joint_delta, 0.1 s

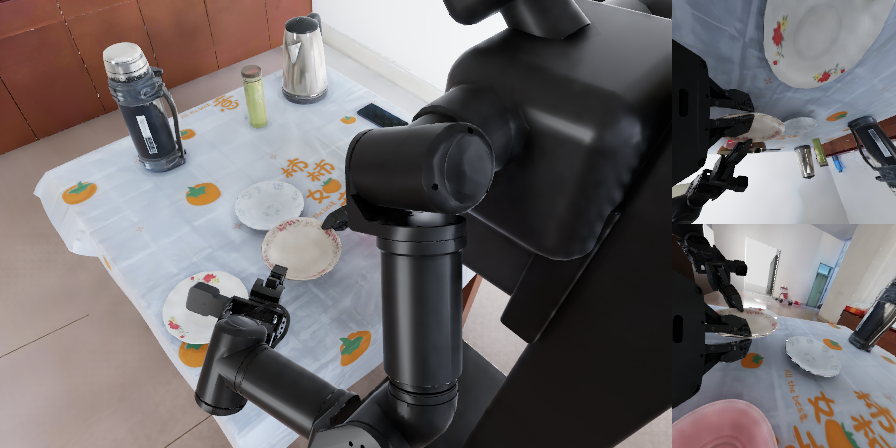R joints 5 -19 25 -101 -76 40 -6, 346 61 84, 40 78 -48, 7 -55 -83, 5. L joints 27 23 23 -106 78 62 -10, 311 224 84, 57 -64 -52, 16 -53 83, 5. Camera -212 527 909, 50 -44 -75, -67 -75 0

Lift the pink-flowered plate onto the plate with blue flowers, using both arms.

R463500498529478504493495 L436510479538514521527495
